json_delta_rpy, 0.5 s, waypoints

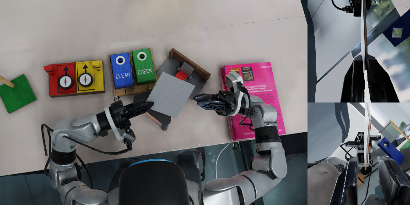R 242 -134 182, 9 93 36, 67 21 -71, 23. L 240 -6 216, 28 -96 -1, 67 21 -71, 3. Camera 81 0 921, 22 -2 -97, -10 -100 0

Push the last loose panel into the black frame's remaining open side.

{"right": {"position": {"x": 3.3, "y": 44.1, "z": 13.2}, "rotation": {"roll": 0.6, "pitch": 0.6, "yaw": -0.5}, "grip": 0.29}, "left": {"position": {"x": 0.2, "y": -0.2, "z": 0.7}, "rotation": {"roll": 0.0, "pitch": -0.1, "yaw": 0.0}, "grip": 0.00}}
